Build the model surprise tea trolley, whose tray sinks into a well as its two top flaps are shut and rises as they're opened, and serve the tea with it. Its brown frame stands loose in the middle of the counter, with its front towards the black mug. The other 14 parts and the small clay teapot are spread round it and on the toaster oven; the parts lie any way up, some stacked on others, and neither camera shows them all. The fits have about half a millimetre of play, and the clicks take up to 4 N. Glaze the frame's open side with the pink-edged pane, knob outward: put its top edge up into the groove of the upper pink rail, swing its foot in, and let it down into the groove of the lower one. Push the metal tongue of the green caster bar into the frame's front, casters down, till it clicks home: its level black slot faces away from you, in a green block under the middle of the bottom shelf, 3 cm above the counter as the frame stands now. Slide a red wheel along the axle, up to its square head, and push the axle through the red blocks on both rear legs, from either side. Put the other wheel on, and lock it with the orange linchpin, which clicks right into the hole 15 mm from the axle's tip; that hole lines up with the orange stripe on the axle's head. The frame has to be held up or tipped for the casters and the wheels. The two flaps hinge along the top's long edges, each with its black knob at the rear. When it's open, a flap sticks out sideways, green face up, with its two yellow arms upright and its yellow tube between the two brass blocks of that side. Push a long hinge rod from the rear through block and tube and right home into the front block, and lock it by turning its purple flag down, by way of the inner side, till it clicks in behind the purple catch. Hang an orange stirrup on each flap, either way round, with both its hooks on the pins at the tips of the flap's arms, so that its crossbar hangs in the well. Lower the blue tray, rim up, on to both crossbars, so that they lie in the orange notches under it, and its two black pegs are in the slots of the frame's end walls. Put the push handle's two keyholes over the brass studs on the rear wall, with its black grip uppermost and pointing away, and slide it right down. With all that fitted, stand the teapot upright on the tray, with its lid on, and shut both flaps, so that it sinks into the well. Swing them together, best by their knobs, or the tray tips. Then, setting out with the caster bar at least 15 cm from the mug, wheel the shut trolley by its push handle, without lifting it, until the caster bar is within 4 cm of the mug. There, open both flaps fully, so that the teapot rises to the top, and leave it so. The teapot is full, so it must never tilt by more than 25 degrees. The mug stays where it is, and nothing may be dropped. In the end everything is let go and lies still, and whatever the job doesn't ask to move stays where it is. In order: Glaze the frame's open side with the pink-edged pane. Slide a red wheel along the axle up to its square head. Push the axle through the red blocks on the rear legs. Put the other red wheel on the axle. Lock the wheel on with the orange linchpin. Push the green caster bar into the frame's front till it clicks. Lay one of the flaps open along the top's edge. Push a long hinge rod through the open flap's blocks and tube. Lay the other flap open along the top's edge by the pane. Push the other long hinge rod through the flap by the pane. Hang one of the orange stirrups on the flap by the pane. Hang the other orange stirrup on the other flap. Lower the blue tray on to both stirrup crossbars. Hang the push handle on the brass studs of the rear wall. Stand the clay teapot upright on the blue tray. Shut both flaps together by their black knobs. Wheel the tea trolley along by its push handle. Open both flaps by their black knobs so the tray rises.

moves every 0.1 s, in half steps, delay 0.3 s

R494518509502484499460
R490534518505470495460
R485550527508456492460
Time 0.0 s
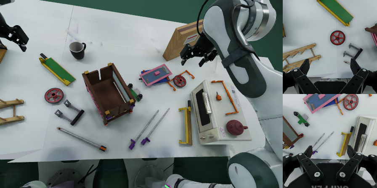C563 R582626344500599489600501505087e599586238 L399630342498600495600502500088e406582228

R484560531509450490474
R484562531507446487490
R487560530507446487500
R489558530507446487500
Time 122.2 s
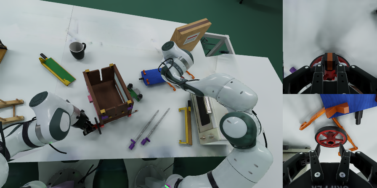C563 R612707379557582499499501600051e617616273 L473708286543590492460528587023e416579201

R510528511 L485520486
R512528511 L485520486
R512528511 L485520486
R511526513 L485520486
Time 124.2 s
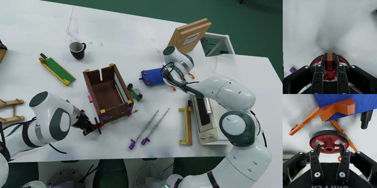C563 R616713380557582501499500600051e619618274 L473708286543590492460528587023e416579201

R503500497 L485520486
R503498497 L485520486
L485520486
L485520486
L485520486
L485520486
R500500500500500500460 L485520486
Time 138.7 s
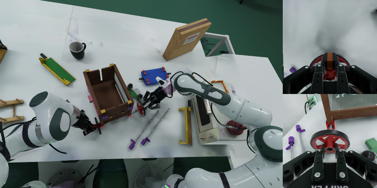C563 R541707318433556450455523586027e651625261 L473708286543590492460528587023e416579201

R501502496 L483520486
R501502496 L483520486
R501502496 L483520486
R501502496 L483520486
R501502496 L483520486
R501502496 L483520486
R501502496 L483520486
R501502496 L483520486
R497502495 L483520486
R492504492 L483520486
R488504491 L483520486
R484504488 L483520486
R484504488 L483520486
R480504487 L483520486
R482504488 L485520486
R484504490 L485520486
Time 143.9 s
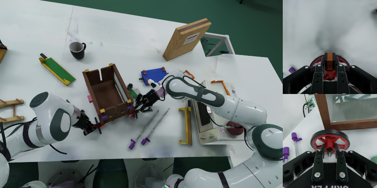C563 R529707313434557451456523586027e647624263 L473708286543590492459527587023e416579201

R492502492 L499496498
R492502492 L499496498
R492502492 L499496498
R492502492 L499496498
R492502492 L499496498
R492502492 L499496498
R494502492497500497524 L499496498
R493502494497500497524 L499496498
R525476516497500497524 L499496498
R556448542497500497517 L499496498
R559400547495508486500 L499498498
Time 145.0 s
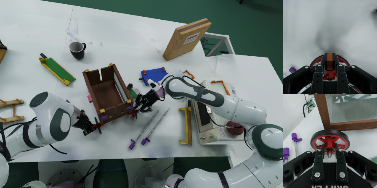C563 R528707312434557450455524586034e647623263 L473708286543590492459527587023e416579201

R552358541491516477500 L499498498
R539330526489522469500 L499498498
R532324512490524463500 L499498498
R535328506489524458500
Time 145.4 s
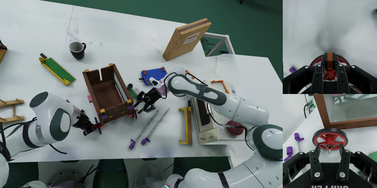C563 R533700316434557451459529587051e646620260 L473708286543590492459527587023e416579201

R540334503490526456500
R548336507489528458500
R553336511491530461500
R561334512491532461500
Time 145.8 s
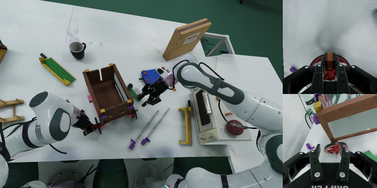C563 R534679317438563454473538588051e643609252 L473707286543590492459528587023e416579200

R565334511492532463500
R571332513492534463500
R575332512492534465500
R563374511496526474500
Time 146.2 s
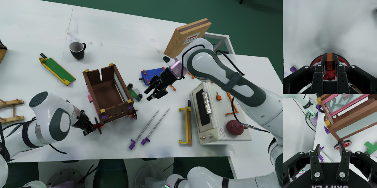C563 R539655317445573459496547588051e635596242 L473707286543590492459528587023e416579200

R569374510497526477500
R580370509496530474500
R599354509494534472500
R584380508499528479500
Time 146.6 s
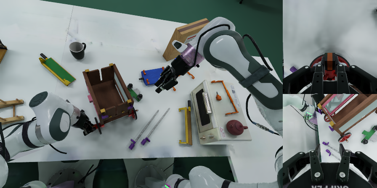C563 R545637318452580464515549586051e629591236 L473707286543590492459528587023e416579200

R591378507499528479500
R606380505500532475500
R626372507498536473500
R609398507501530478500
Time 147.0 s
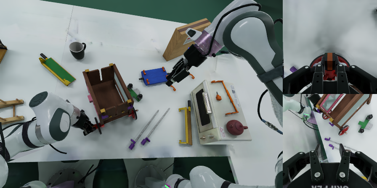C563 R553622319456584467532549581051e625588233 L473707286543590492459528587023e416579200

R623406509502530476500
R636410508500534473500
R646420508500536473500
R645428506501534478500
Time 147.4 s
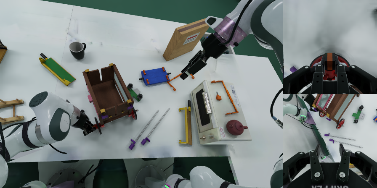C563 R565609320460587472547546575051e621587233 L473707286543590492459528587023e416579200

R641438503501532480500
R611454500499524485500
R609466499499524487500
R613476498499526487500
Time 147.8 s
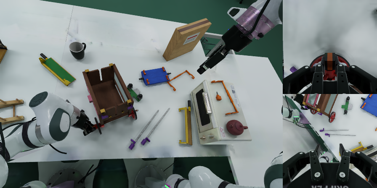C563 R580601322467592477563539568051e619587235 L473707286543590492459528587023e416579200

R630482498499530485500
R610484495498524489500
R614492494499526487500
R619502493499528487500
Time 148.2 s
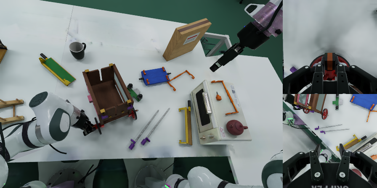C563 R590599323471594481570535562051e619588236 L473707286543590492459528587023e416579200

R631510492499532485500
R611508491499526487500
R610520495501526486500
R612534498502526484500
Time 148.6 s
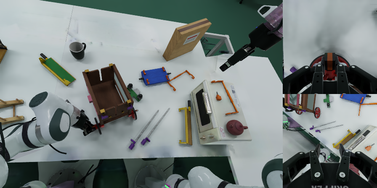C563 R603599324474595484579531553051e620587234 L473707286543590492459528587023e416579200

R620544498502528482500
R598534493501522486500
R591542491503522488500
R586546494502522490500
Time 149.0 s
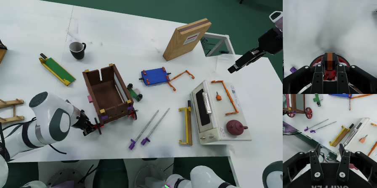C563 R613602325477597487586526545051e619586231 L473708286543590492459528587023e416579200

R578540494502518490500
R586550494503520488500
R565534493502516492500
R570538492504520493500
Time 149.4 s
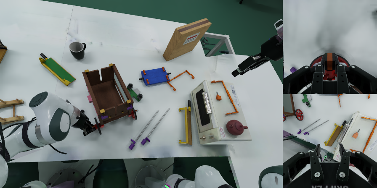C563 R622608325481598491591521536051e615584226 L473708286543590492459528587023e416579200

R574542491508524494500
R578550490510528494500
R563532486511522498500
R555536484511522498500
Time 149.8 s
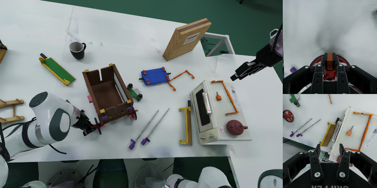C563 R631619327488599491595514527051e615583222 L473708286543590492459528587023e416579200

R553540486513526497500
R556552489514528495500
R546534488511522496500
R540538487513524497500
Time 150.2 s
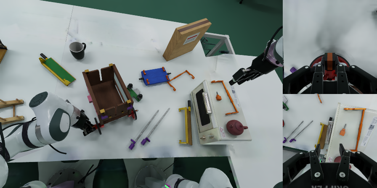C563 R637629327491599494598510517051e621583217 L473708286543590492459528587023e416579200

R540542489514526495500
R540550489514528493500
R536536488514522495500
R529526488514520495500
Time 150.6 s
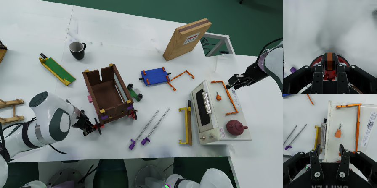C563 R641640327494600497600506507051e625584212 L473708286543590492459528587023e416579200

R527516492514520495500
R525510491514518495500
R524504493513516497500
R524496493511514496500
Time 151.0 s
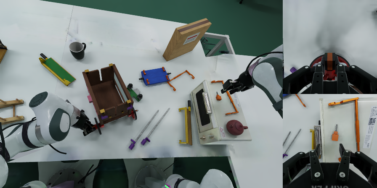C563 R643651326497600499600503498051e628585208 L473708286543590492459528587023e416579200

R524490493511514496500
R526484496511512496500
R526482496511512496500
R526480496511512496500
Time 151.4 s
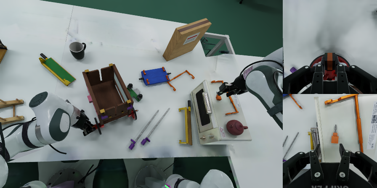C563 R644657326498600501600502493051e629586206 L473707286543590492459528587023e416579200

R526480496511512496500
R523476497511510496500
R523470497509506496500
R523464497509506496500
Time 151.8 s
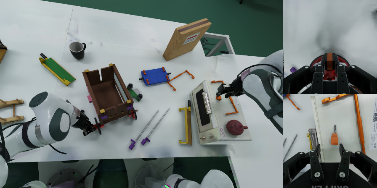C563 R644660326499600502599502490051e630586206 L473707286543590492459528587023e416579200

R525460500509506496500
R525460500509506498500
R525460500509506498500
R521464499509504498500
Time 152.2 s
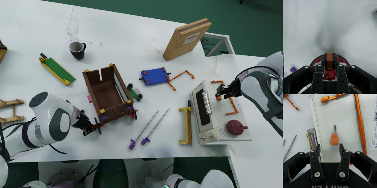C563 R644661326499600502599501489051e630586205 L473707286543590492459528587023e416579200

R515472497506502499500
R507484497
R502494499
hold
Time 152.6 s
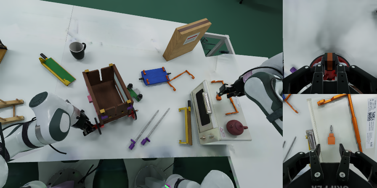C563 R646658326500600506599500487051e631586203 L473707286543590492459528587023e416579200

hold
R498504500
R500504500
hold
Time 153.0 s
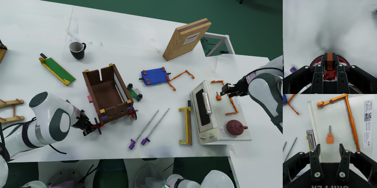C563 R647656326500600508599501487051e632587201 L473707286543590492459528587023e416579200

hold
hold
hold
hold
hold
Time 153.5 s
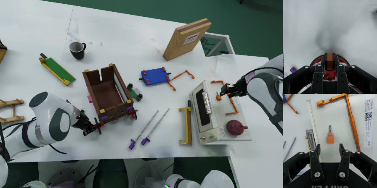C563 R647656326501600506599500487051e631587202 L473707286543590492459528587023e416579200

hold
hold
hold
hold
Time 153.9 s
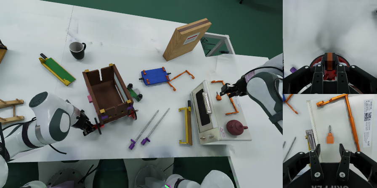C563 R647656326501600506599500486051e631586202 L473707286543590492459527587023e416579200

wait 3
R498524501500500500494
R498544501500500500494
R497558503500500500495
R499560506
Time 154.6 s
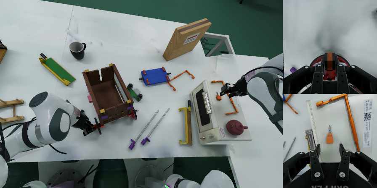C563 R647656326501600506599500486051e631587202 L473707286543590492459527587023e416579200

R499548506
R500540508
R500536508
R502534509
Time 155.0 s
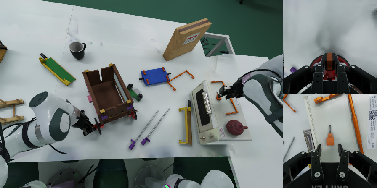C563 R647662325500600505599501486046e632587203 L473707286543590492459527587023e416579200

R502534509
R502532509
R503532507
R501532506
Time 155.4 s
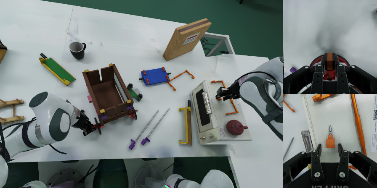C563 R647666326499600505599501486046e632587204 L473707286543590492459527587023e416579200

R501526506
R501520506
R503516507
R503514507
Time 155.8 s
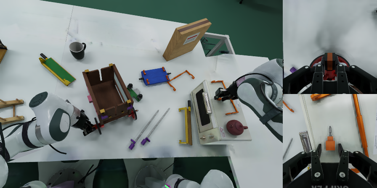C563 R647669326499600504599502486046e632587204 L473707286543590492459527587023e416579200

R501512504
R500508502
R500506500
R499506498
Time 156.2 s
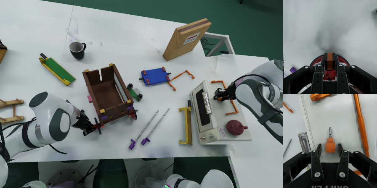C563 R647670326500600506599501487046e632587205 L473707286543590492459527587023e416579200

R499506498
R499506498
R499506498
R499506496
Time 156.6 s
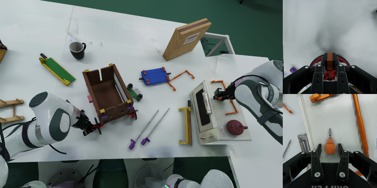C563 R647671327501600506599500486046e632587205 L473707286543590492459527587023e416579200

R499506496
R499506496
R499506496
R499506496498500500460
R499506496498500500460
R499506496498500500460
R499510494498500500471
R502510492498500500477
R502510492498500500477
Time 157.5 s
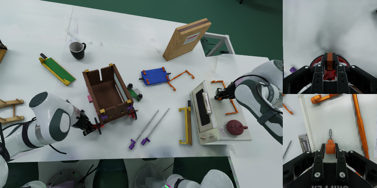C563 R647670327501600507599500486025e632587205 L473707286543590492459527587023e416579200

R502510492498500501477
R502510492
R502510492
R502510492
R502510492
R502470492
R502430492
R502390492
R501354496
R500374498
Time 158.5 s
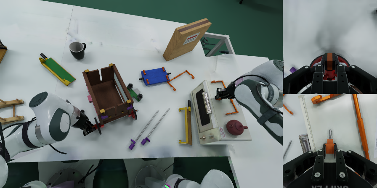C563 R647670327501600506599500486022e632587204 L473707286543590492459527587023e416579200

R499410496
R497446493
R496464493
R494468492
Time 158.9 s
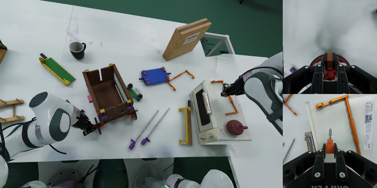C563 R648656328502600507599499486022e632587204 L473707286543590492459527587023e416579200

R495468495
R495470497
R495478497
R494488499
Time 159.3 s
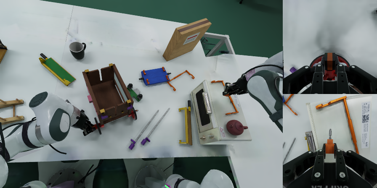C563 R648655327502600506599499486022e632587204 L473707286543590492459527587023e416579200

R494498499
R496502499
R498504500
hold
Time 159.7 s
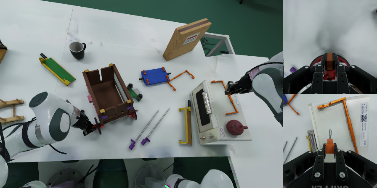C563 R647651327501600506599500486022e633587203 L473707286543590492459527587023e416579200

hold
hold
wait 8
R473466500494510509490
R445430499487520520490
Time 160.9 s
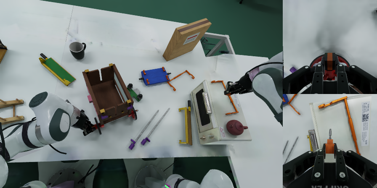C563 R647651326500600506599501486022e633587203 L473707286543590492459527587023e416579200

R422420498484526523490
R415424502483528521490
R417440503481526518490
R444462501485520511490
R447470500485520511490
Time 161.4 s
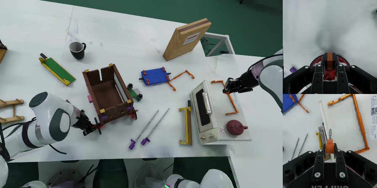C563 R636643325488599501597512477022e631586206 L473707286543590492459527587023e416579200

R439474498485522513490
R425472495482524516490
R447476498485518513490
R445480497485520513490
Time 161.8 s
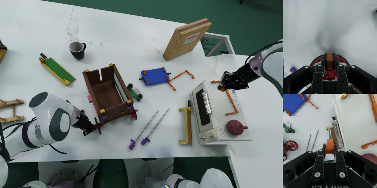C563 R626639325481598496594517469022e628585210 L473707286543590492459527587023e416579200

R437482497482522514490
R423480494480524516490
R415482494477524517490
R413486494475524517490
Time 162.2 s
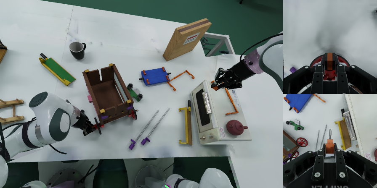C563 R615637325473596491589522460022e626585213 L473707286543590492459527587023e416579200

R415488494474524516490
R415494494474522514490
R415496496474522514490
R415498494474522514490
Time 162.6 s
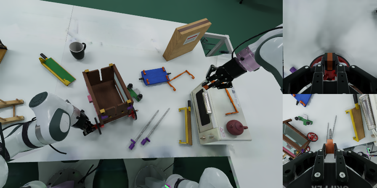C563 R600635324461591485582526448022e624584216 L473707286543590492459527587023e416579200

R413504494472522516490
R414510492470522515490
R416514490470520515490
R416518490468520515490
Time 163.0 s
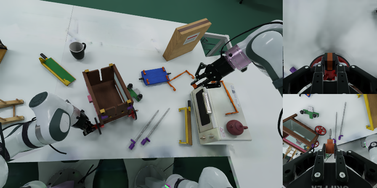C563 R585635323452585479574527438022e620584219 L473707286543590492459527587023e416579200

R416522490468520515490
R416526492468520513490
R417532493468518513490
R417536495468518513490
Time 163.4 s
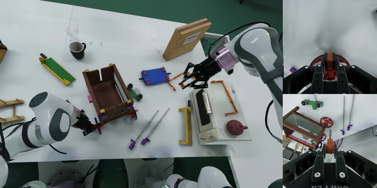C563 R571636322442577473565524428022e616583222 L473707286543590492459527587023e416579200

R419540495468518513490
R421548496467516511490
R425554495465516510490e359512539
R429562497468514507490e361520541
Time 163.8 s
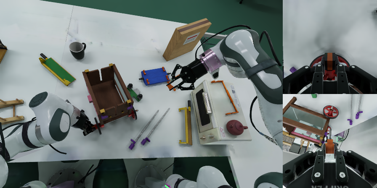C563 R557640321433566467557518420022e608583226 L473707286543590492459527587023e416579200

R434574501468512505490
R441580498468510507490
R445582497467510509490
R453586497467508511490
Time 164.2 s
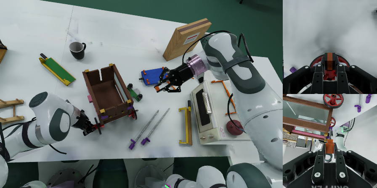C563 R542647320424553462549507413022e591585231 L473707286543590492459527587023e416579200

R458586496467508511490
R462586497466506513490
R476560496477504509490
R482560498477502509490
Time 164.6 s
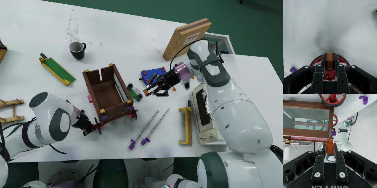C563 R533660320420543459543495410022e578590238 L473707286543590492459527587023e416579200

R484560496475502510490
R485564494472502514490
R491554496475502510490
R496548493481500510490
